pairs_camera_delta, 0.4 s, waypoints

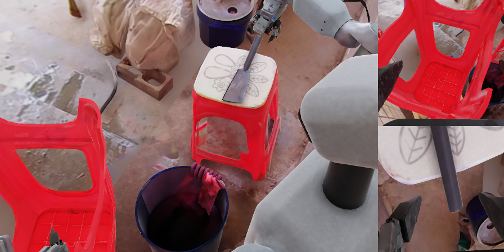R 266 -331 1524, -10 39 92, -84 -53 13, 69. L -260 176 629, -28 -30 91, 93 -31 19, 101. Camera 1634, 0 -56 -83

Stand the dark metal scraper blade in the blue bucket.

R: position x=-9 y=+15 z=+63 rotation rx=+4.1 ry=+1.1 rz=-11.3 grip=-14
